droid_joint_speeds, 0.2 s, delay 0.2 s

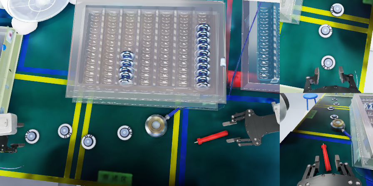R joints 24 53 -57 -71 39 -32 78, 270 -150 48, -26 90 -34, 96 28 0, 35. L joints 54 57 -35 -104 -4 -2 -72, 199 393 56, 11 -44 -89, -97 -24 0, 46. Camera 149 14 890, 23 9 -97, 12 -99 -6

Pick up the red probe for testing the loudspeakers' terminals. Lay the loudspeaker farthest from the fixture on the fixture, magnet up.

[0.13, -0.09, -0.31, 0.14, 0.00, -0.13, -0.16, 0.50, -0.13, 0.11, 0.35, 0.07, -0.01, 0.01, 0.24, 0.35]
